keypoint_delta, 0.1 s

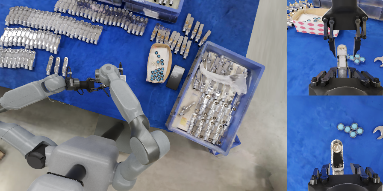R -203 933 101, -16 99 -4, 5 -3 -100, 52. L -253 929 104, 76 64 7, 8 0 -100, 29. Camera 1053, 0 100 4, 100 0 0

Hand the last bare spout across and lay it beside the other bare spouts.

R510486486488498504473495495 L469503496498499549498499491
